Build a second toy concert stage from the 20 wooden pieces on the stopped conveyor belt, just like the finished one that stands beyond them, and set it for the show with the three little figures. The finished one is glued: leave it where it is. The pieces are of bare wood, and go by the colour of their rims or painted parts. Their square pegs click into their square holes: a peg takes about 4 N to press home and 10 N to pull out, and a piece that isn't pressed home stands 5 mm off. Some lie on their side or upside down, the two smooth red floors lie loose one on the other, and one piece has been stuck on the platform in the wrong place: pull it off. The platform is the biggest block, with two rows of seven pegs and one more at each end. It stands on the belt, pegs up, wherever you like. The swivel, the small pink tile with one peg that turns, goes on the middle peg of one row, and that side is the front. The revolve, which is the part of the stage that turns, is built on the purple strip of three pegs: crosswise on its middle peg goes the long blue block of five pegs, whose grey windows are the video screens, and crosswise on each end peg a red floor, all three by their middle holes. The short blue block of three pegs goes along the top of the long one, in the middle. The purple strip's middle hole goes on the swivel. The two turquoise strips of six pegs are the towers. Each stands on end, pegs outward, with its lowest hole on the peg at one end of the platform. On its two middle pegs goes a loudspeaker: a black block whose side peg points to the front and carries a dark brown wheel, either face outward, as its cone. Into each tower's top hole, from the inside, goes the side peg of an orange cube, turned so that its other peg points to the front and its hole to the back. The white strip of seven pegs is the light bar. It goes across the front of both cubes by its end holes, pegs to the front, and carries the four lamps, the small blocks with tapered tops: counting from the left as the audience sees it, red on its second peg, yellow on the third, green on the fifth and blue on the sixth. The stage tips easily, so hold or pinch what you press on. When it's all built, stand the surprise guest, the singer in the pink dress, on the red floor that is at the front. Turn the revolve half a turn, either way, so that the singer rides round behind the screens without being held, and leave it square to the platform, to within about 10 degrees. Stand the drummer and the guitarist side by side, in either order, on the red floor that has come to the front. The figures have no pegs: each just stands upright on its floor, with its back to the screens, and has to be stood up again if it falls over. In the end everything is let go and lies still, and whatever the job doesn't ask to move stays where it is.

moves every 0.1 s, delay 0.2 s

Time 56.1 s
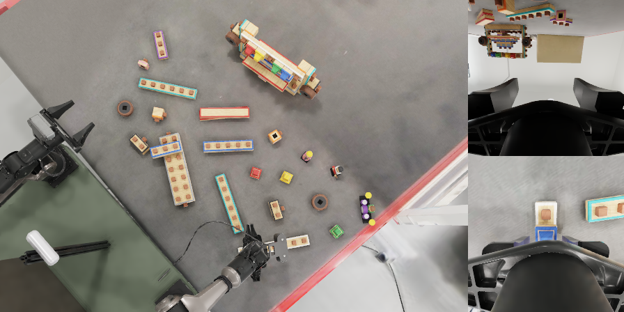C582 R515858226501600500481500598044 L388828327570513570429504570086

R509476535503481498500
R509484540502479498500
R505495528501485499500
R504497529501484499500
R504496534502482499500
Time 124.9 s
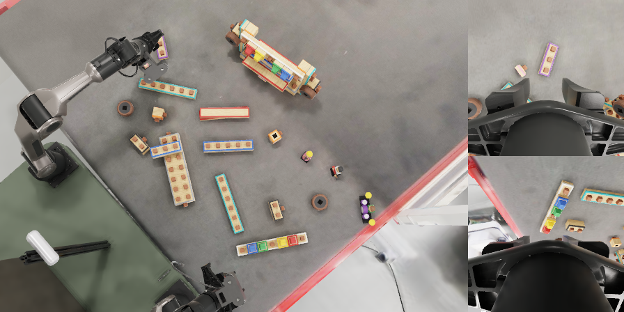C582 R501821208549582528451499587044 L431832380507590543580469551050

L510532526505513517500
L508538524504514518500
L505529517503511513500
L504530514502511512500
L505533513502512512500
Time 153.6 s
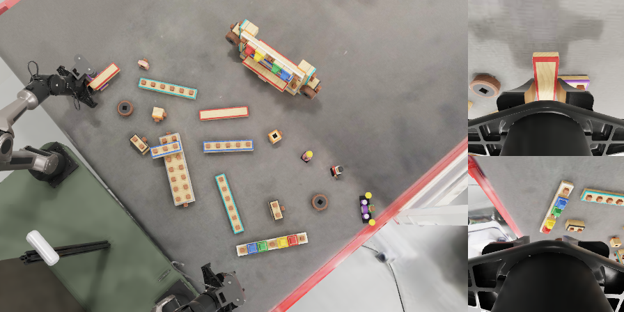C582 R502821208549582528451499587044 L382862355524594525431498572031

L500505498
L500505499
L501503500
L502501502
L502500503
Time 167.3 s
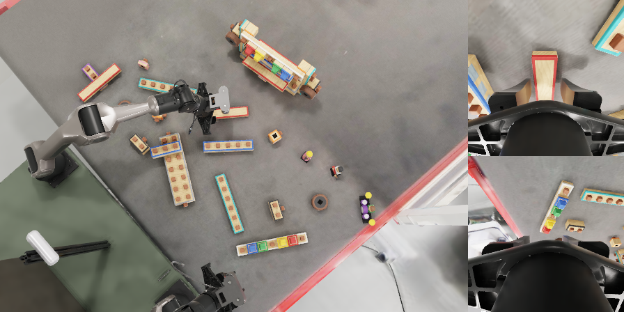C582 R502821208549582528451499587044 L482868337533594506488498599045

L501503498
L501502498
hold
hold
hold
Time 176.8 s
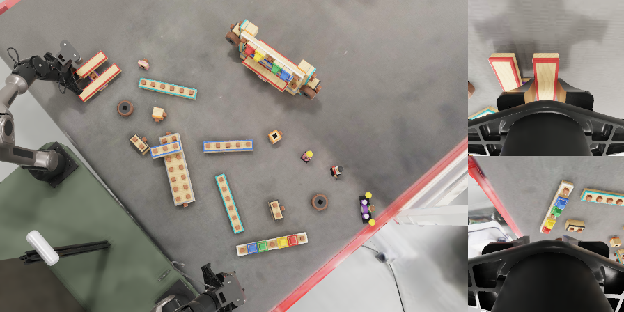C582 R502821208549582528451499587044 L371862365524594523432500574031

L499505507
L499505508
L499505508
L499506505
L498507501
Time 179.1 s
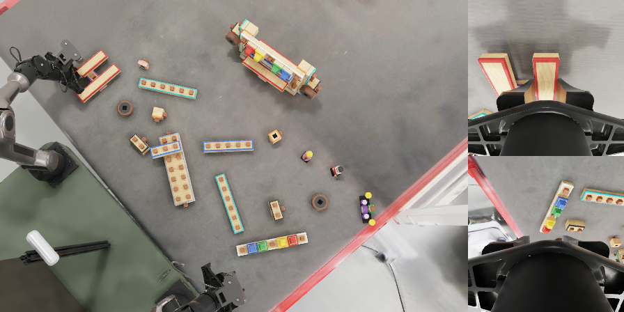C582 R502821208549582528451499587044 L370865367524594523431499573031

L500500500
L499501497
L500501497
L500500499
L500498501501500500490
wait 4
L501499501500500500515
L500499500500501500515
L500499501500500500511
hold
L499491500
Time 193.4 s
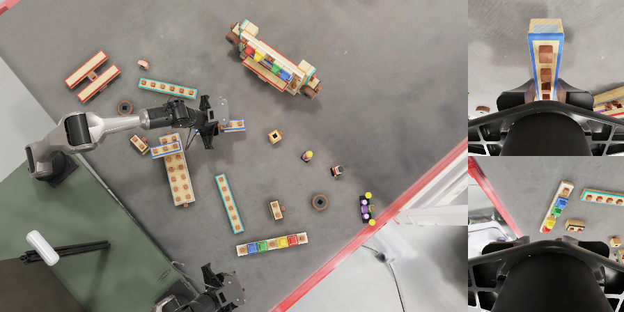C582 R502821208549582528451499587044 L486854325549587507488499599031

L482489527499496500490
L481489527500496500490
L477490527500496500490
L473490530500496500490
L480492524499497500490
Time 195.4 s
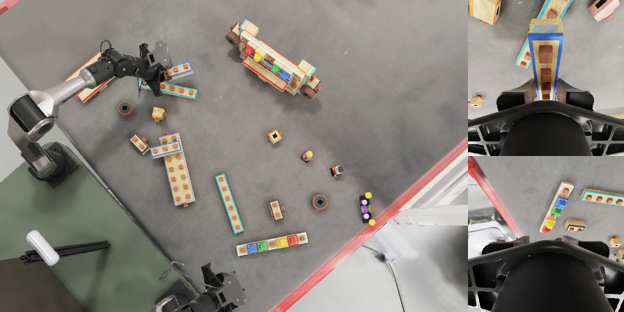C582 R502821208549582528451499587044 L444844363546587519465498594031

L473502513498495500490
L472503511498495500490
L468504511498494500490
L462506510498493500490
L472506509498494500490
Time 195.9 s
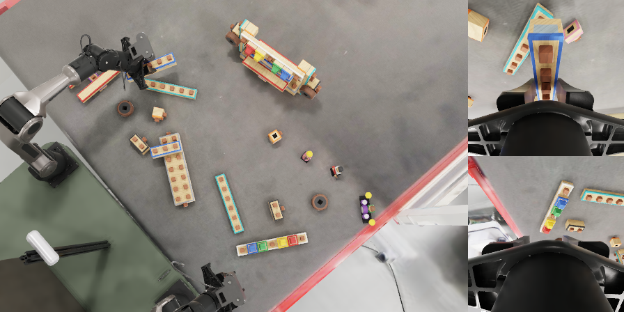C582 R502821208549582528451499587044 L431843368545586522460497591031

L471507507498494500490
L467508506498494500490
L461510505497493500490
L472510504497494500490
L472511502497494500490
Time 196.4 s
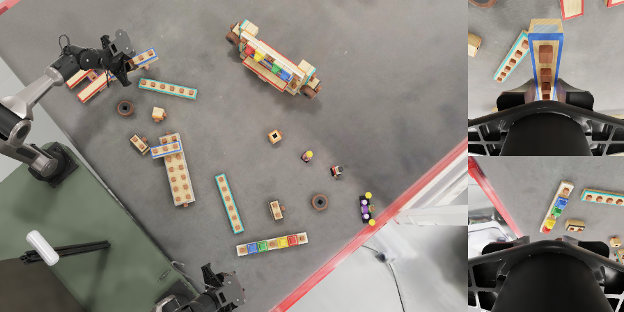C582 R502821208549582528451499587044 L416843371543586527452496587031

L468512500497493500490
L462514498496492500490
L471513500496494500490
L472515497496494500490
L469517494496493500490
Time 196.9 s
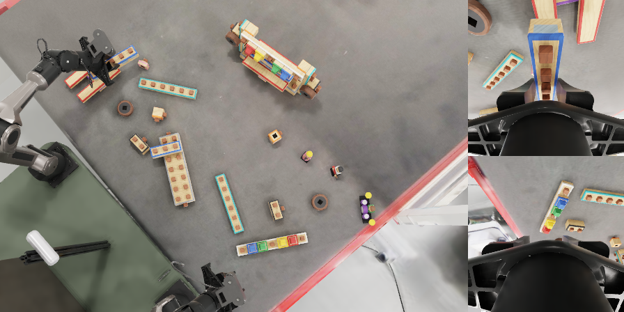C582 R502821208549582528451499587044 L401844371540586532443496582031

L465519492495492500490
L474516494495494500490
L479516494495495499490
L483517493495495499490
L484519492494495499490
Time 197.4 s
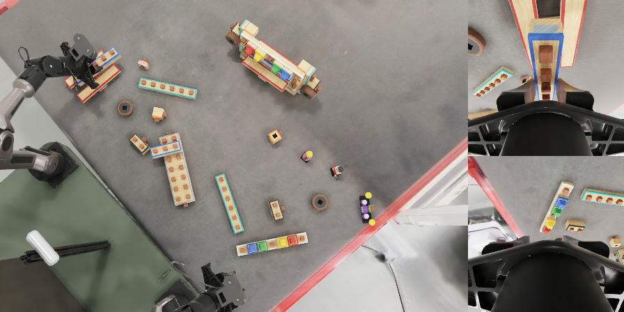C582 R502821208549582528451499587044 L389847369537586536437495577031

L486518493494495500490
L491515494494497500490
L495516495494498499490
L497518495494499499490
L498520495494499499490
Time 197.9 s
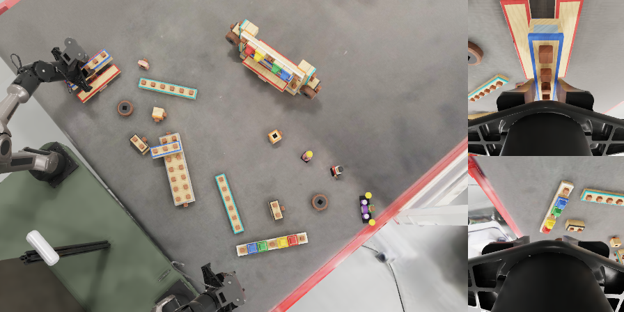C582 R502821208549582528451499587044 L383849368535586538433494574031

L499520496493498499490
L499520496493498499490
L499521495493498499490
L500520495492499499490
L501518495492500499490
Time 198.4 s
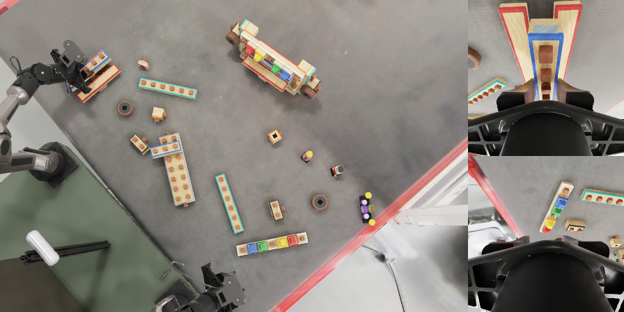C582 R502821208549582528451499587044 L382851367534585539432493573031

L502516496492500499490
L502516496492500499490
L503516495492499499490
L503516495492499499490
L502512496494499499490
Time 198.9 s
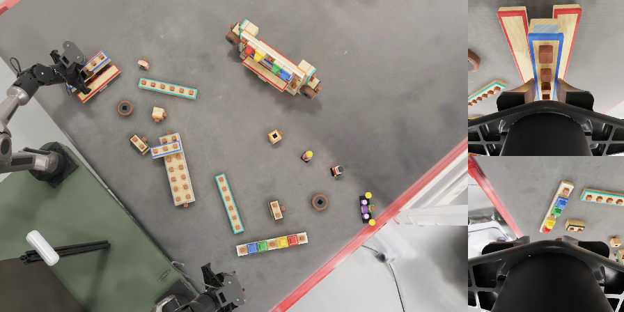C582 R502821208549582528451499587044 L381853367534586538432494573031

L502507497495500499490
L501503497497500499490
L501501498
hold
hold
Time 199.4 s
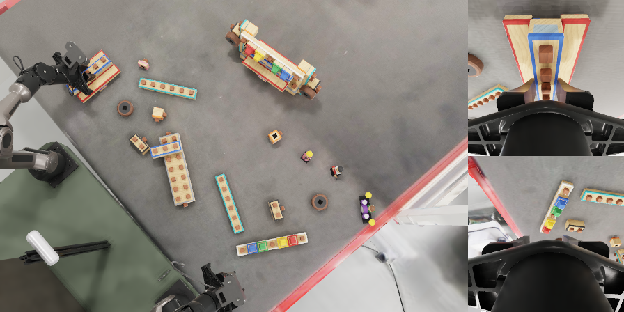C582 R502821208549582528451499587044 L382856366534588534432499573031

hold
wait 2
L501500500
L501502499501499499490
L501503499
L500505499
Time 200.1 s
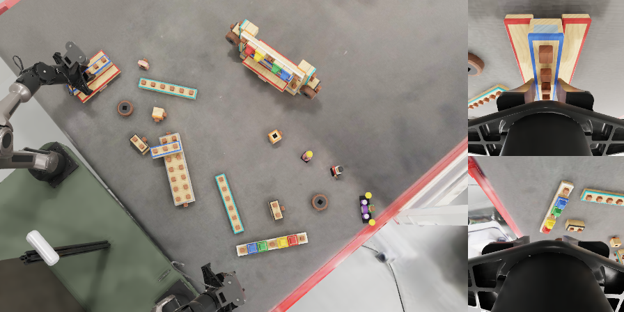C582 R502821208549582528451499587044 L382856366535587534431499573031

L499507499
L498508499
L496509498
L495509498
L495509498
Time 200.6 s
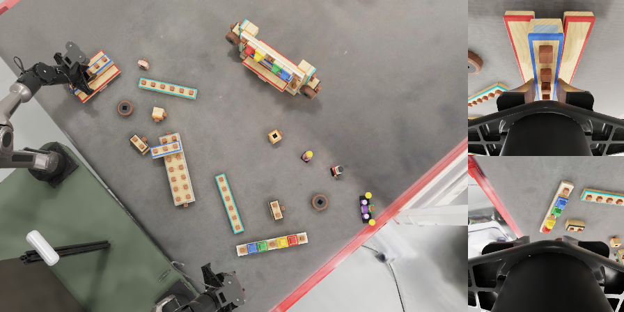C582 R502821208549582528451499587044 L383857366536586535431500572031

L495510497
L495510499
L496510500499500503490
L496510501499500503490
L496510503499500503490
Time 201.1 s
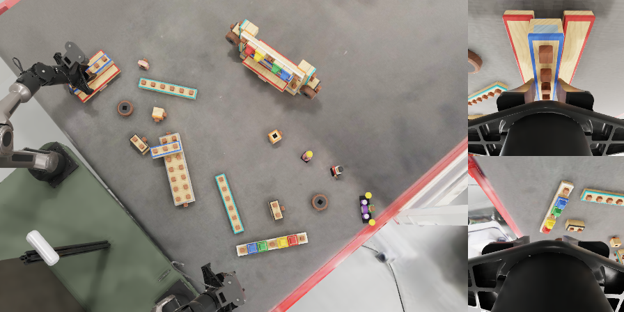C582 R502821208549582528451499587044 L383856367537586535431500572031

L496510504499500503490
L498505503
L497502502
L497503498
L497503498
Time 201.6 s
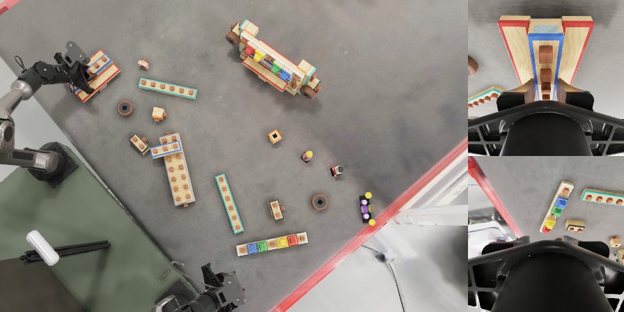C582 R502821208549582528451499587044 L382859367536587534430501571031

L497503498
L497503498
L497503498
L497503498
L497503498
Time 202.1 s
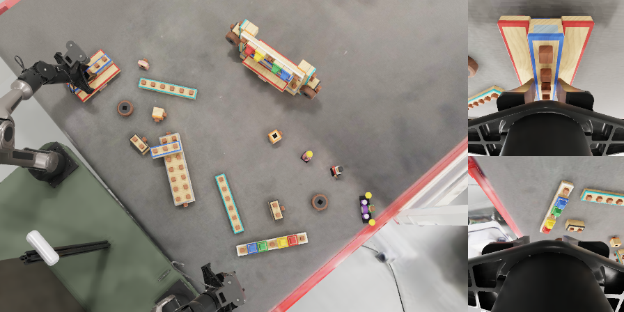C582 R502821208549582528451499587044 L382859367536587534430501572031

L498502498
L498502498
L498502498
L499502498
L499502498
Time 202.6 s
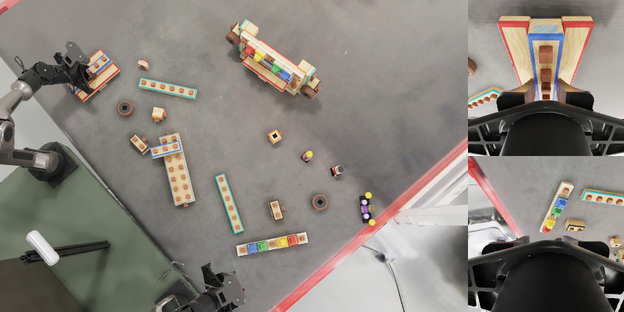C582 R502821208549582528451499587044 L381859367535587535430499572031

L500501498
L500501498
L500501498
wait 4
L502504498
L503506498499501500490
L503507498
L502507497498501500490
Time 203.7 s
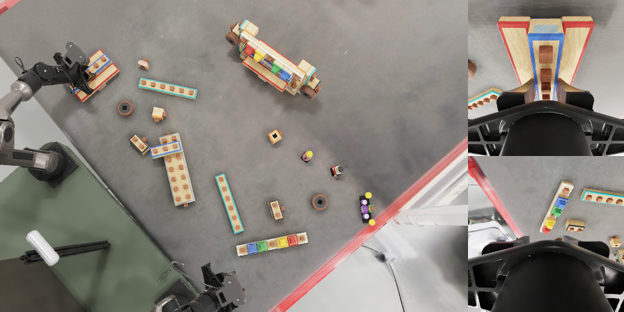C582 R502821208549582528451499587044 L381859367534587535430498572031

L502508496497501500490
L502509494496501500490
L502511492496501500490
L501512490495502501490
L501512489495502501490
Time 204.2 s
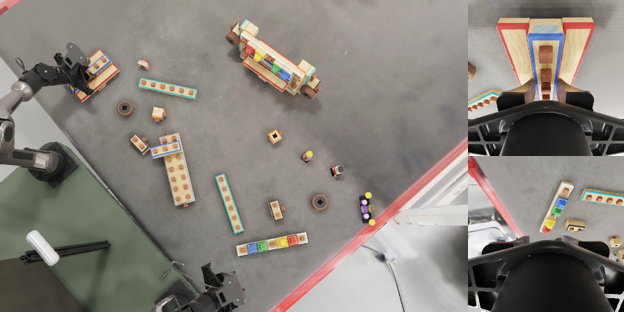C582 R502821208549582528451499587044 L381860367534587535431498572031

L500500500500500500490
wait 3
L500500501
L501498503501500500490
L501498503
L501498503
L501498502
L501498503
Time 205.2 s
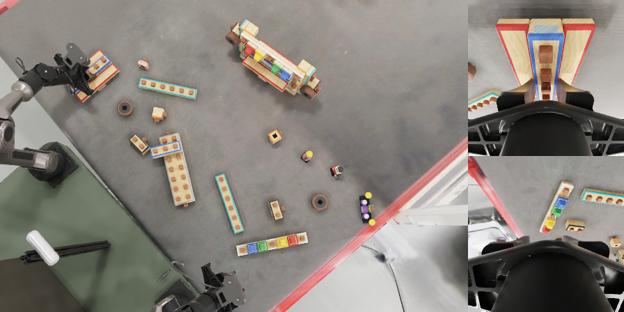C582 R502821208549582528451499587044 L381860367534587535430498572031

L501498503
L501498502
L501498502
L500498502
L500499502
L500498502
L500499502
L500499502
L500499502
L500499502
L500499502
L500499502
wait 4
R500501503502503503537 L500499501500499499515
R501501507504505506537 L500499501500499499515
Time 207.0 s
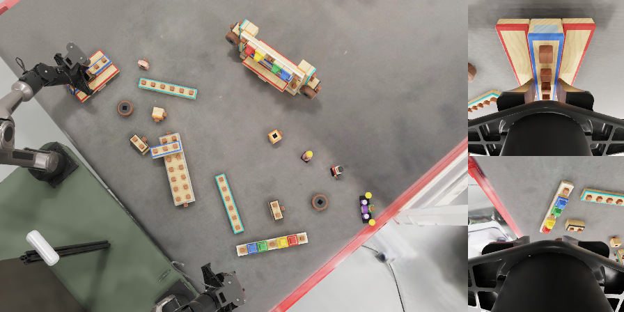C582 R502821208549582528451499587044 L381860367534587535431498572031

R500503512506510511522 L500499501500499500511
R499506516507513514500 L501500500
R496508520509515516500 L499494499
R495510520508516517500 L497488497
R492510522508517518500 L495478494
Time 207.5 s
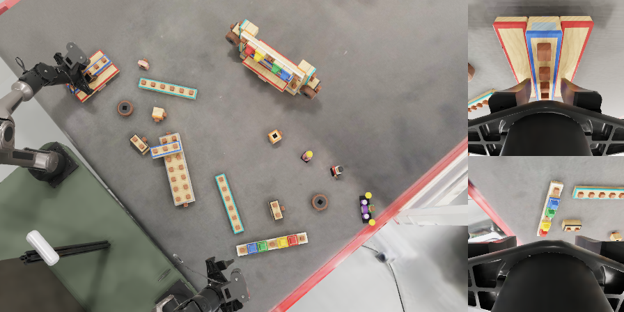C582 R501822214541586530463486592080 L381860368534587536430497572045

R490511524508517519500 L495470491
R487511524508516518500 L499463488500500498500
R486510522507514516500 L503460485500499498500
R488508517505512513500 L505465486
R488507517505511513500 L508466483501497498500
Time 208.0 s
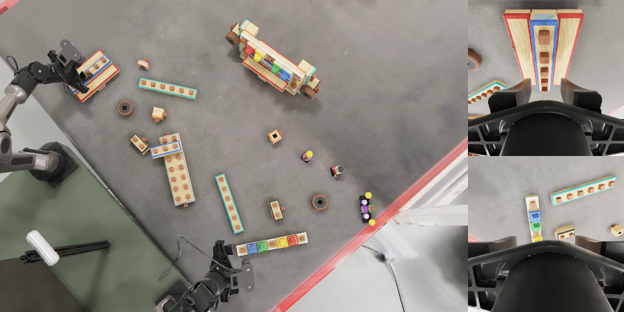C582 R498827224526591531489471595080 L380848366534586537430497571045

R487507519505511513500 L511465480501496498500
R486507519505511513500 L511466480501495497500
R485507520505511513500 L509466478501494497500
R485506521505512513500 L507467475502493497500
R485506520505511512500 L506469476502493498500
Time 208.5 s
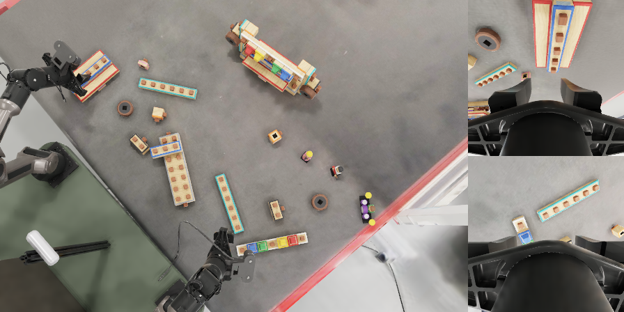C582 R493831232516593533509465593080 L383834359535585540426498567045

R483506522505512513500 L501473473502492498500
R481507523506512514500 L497476470502491497500
R482506521505511513500 L495480471502491497500
R480506524505512514500 L490487470503490497500
R477507528506513515500 L484494468503489498500
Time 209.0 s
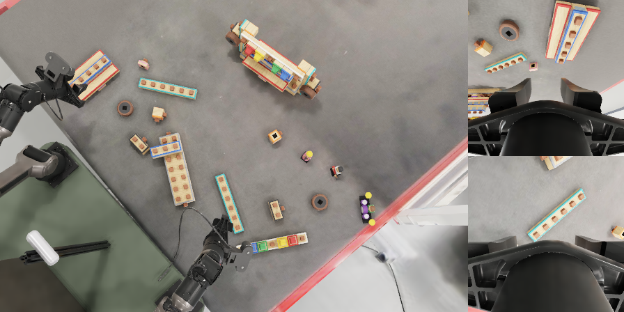C582 R487835242506593537530463588080 L384822346534582546420499559045

R481504521505511512500 L486500478502491499500
R479504523505512514500 L490504491501494501500
R476505526505513516500 L496504501501497502500
R480502520505510512500 L498505505
R478502522505511513500 L499504506
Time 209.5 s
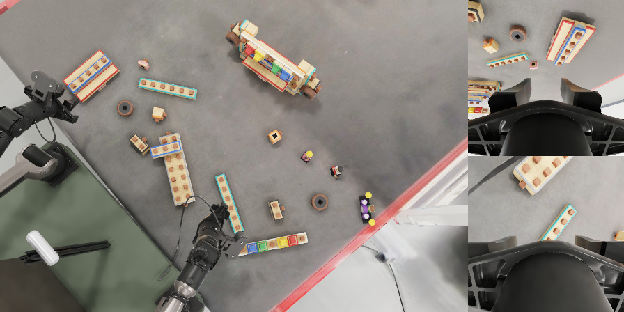C582 R480839253497591542550465579080 L381819336532580551414501551045

R475502525506512515500 L499504506
R479501520504510513500 L499504506
R477501522505511514500 L500503505
R474501526505513515500 L501501505
R478500520505511512500 L501500504
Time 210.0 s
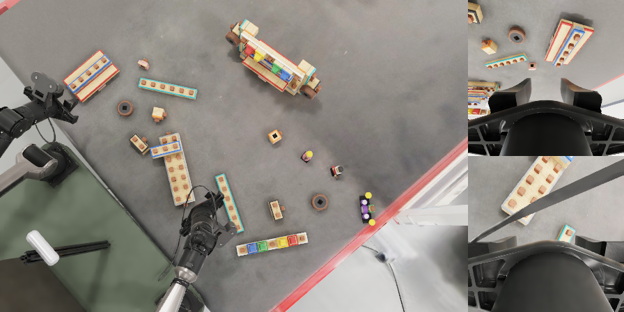C582 R472842263489588547566471569080 L380820337530580552414499550045

R476500522505512513500 L501500502
R475500523505513515500
R479499519504511513500
R480498517505510512500
R482496516505509511500
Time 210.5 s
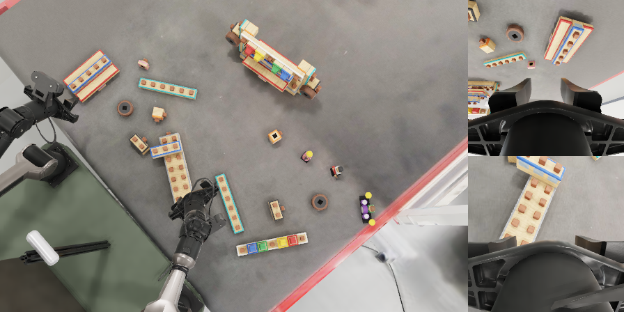C582 R464846274484584553581480556080 L380820337530579553414499550045

R482496515504509510500
R484496511503508510500
R488493507503506507500
R490492506503505506500
R490491505503505506500
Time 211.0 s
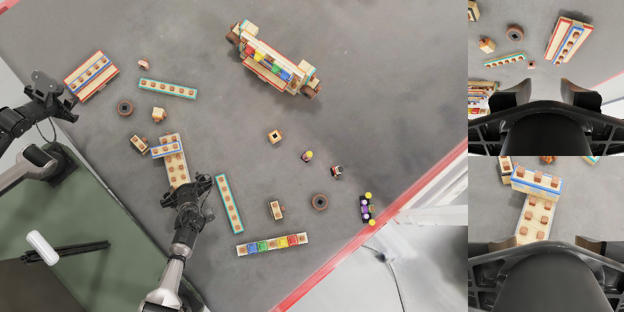C582 R459849280482581557588488546080 L380820337530579553414499550045

R490492505503504506500
R490491505503504506500
R490491505503504506500
R489491505503504506500
R491489503503503505500
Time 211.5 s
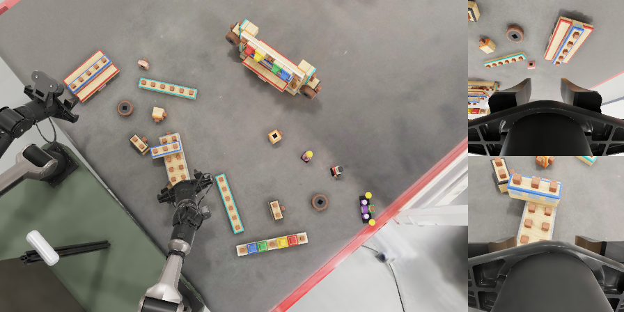C582 R457851283482579558591491540080 L380820337530579553414499551045

R493488500503502504500
R495487499502501503500
R495487498502501503500
R494487498502500502500
R494487498
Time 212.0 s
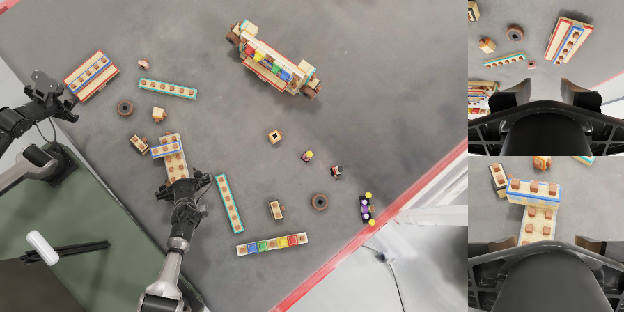C582 R456852284482579559593493537080 L380820337530579553414499551045

R495488498
R497490497
R497494498
R498497499
R500500499
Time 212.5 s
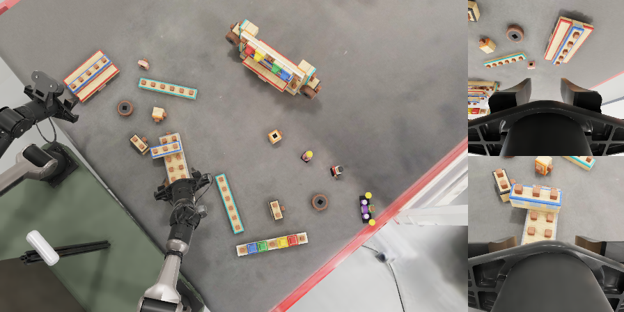C582 R455849284481577561592493538080 L380820337530579553414499551045

hold
hold
R496504505501502503500
R492508509501505505500
R491521513500508506500
R493533513498510506500
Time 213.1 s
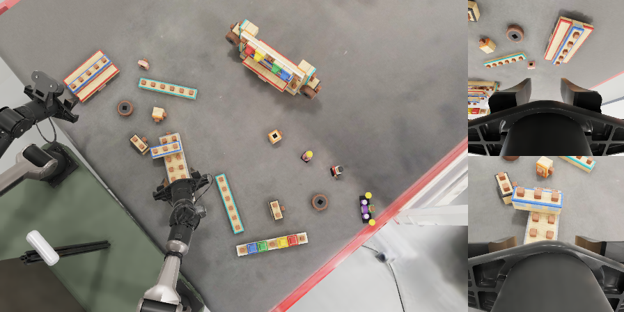C582 R453848285480576562593496536080 L380820337530579553414499551045

R496533509498509504500
R498530507498506502500
R500526506499503500500
R500523506
R500518503
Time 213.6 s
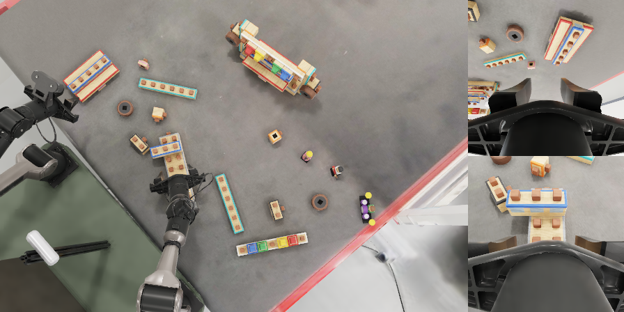C582 R450858290481575563597502526080 L380820337530579553414499551045

R499516502
R498515501
R498514501
R498512500
R498512500
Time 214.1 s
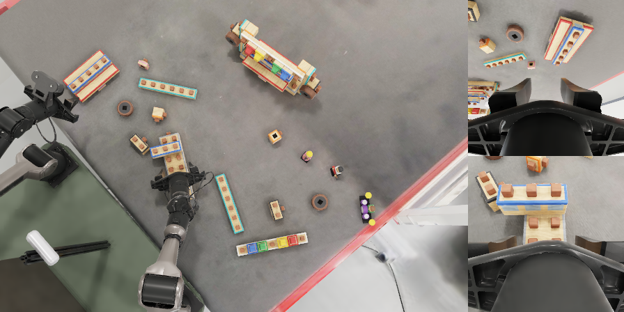C582 R450863292482575564597501525080 L380820337530579553414499551045

R498512501
R497512500
R497509500
R497506499
R498504498
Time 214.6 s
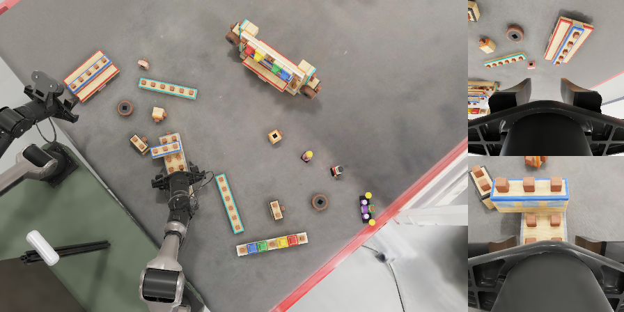C582 R450866293483575564597501524080 L380820337530579553414499551045

R497504498
R497504498
R497504498
R498503498
R498502499
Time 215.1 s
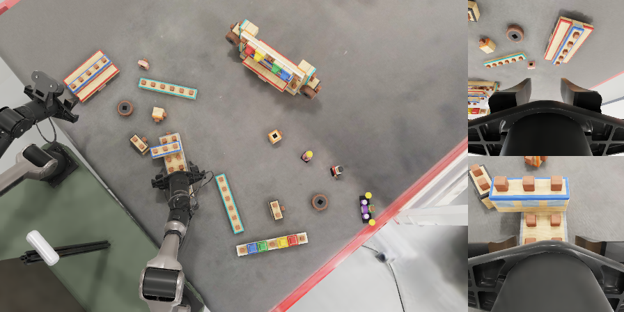C582 R450866293483575563597501525080 L380820337530579553414499551045

hold
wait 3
R500500500499500500469
R500500500499500500469
R500500500500500501482
R501500501500500501487
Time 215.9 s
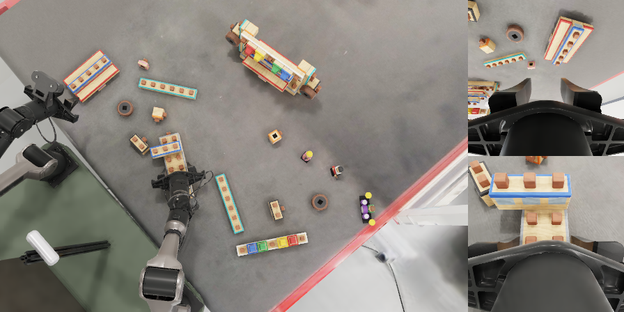C582 R450867292483576562597501525063 L380820337530579553414499551045

R501500500500500500487
R501500500500500500487
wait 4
R500495500
R499490500501500501490
R500484500
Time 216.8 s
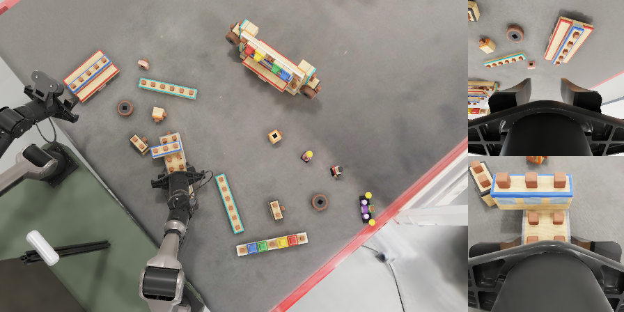C582 R450867292483576562597501526063 L380820337530579553414499551045

R501478500
R503471490502494500490
R505464482503487499490
R505466472504482498490
R504474465503479498490
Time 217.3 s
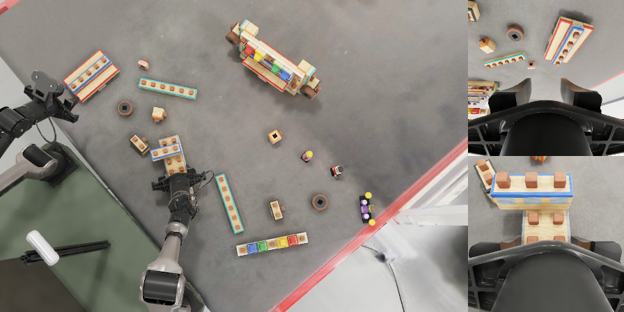C582 R451862289478577559595503531063 L380820337530579553414499551045

R501484460502477499490
R498489458502477499490
R497491472503484500490
R495495472503485500490
R494499467502483501490
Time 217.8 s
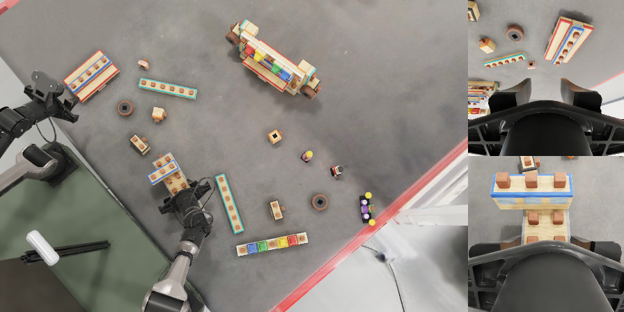C582 R453856272463577551582502557063 L380820337530579553414499551045

R494500471501486502490
R492504468501485502490
R491506468501485502490
R491505472501487502490
R490507476500489503490
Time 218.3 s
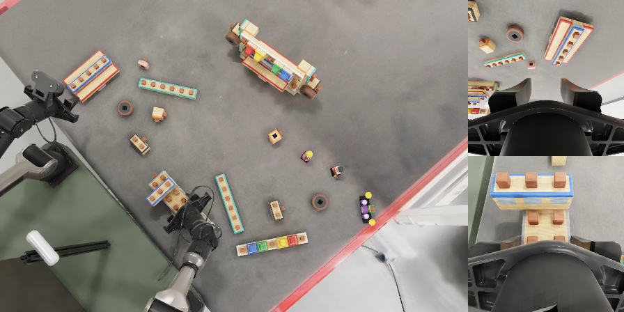C582 R454858260455578544570499572063 L380820337530579553414499551045

R489508481500491504490
R489509483500492505490
R489506488499495505490
R489507493499497506490
R488509495498499506490
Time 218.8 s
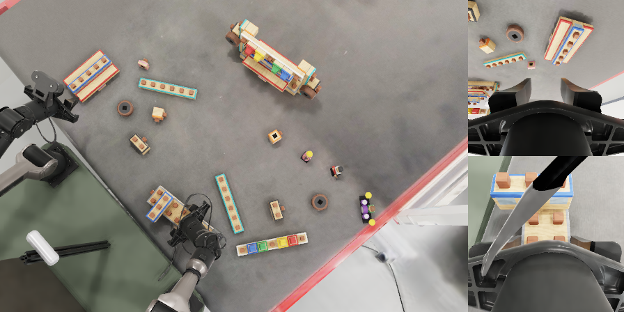C582 R455862253452578540560497580063 L380820337530579553414499551045

R489510496498499506490
R490510497499500506490
R490510497499500506490
R491510497499500505490
R491509498498501505490
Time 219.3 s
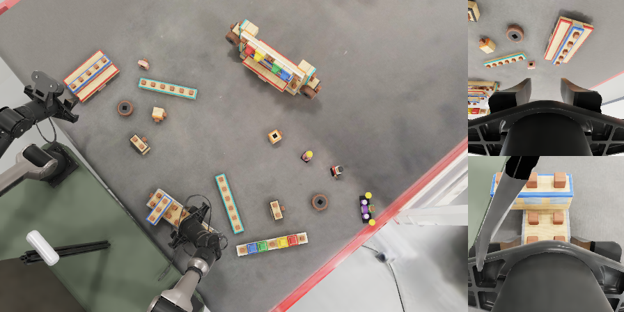C582 R454865252450578538559497581063 L380820337530579553414499551045

R491506498498501505490
R491504497498501505490
R491504497498500505490
R491504497498500505490
R491504496498500505490
